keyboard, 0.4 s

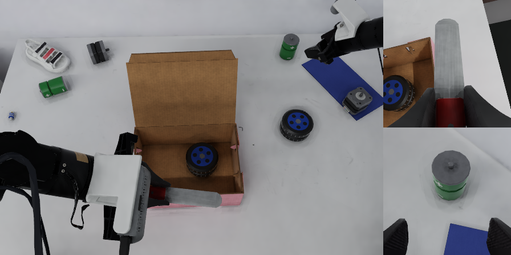R 286 613 563, -44 75 49, 74 -1 67, 56. L -60 496 168, 69 72 7, -9 18 -98, 20. Camera 706, -2 87 49, 100 2 0

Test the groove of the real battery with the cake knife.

R> a12 f1 w15 i1 q1 j1 x1 L> x20
